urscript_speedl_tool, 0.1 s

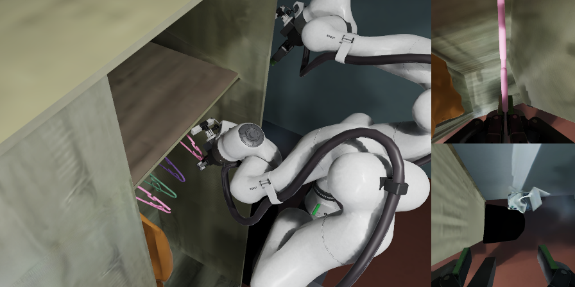R 221 865 1219, -42 87 27, 54 0 84, 90. L -37 1049 876, -39 82 41, 74 1 68, 7. Camera 1373, 0 74 68, 100 0 0

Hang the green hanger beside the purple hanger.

speedl(in_tool([0.000, 0.000, 0.000, 0.00, 0.00, 0.00]), a=5) # right
rq_move(0) # right
speedl(in_tool([0.018, 0.000, -0.033, 0.00, 0.00, 0.00]), a=5) # left
rq_move(255) # left
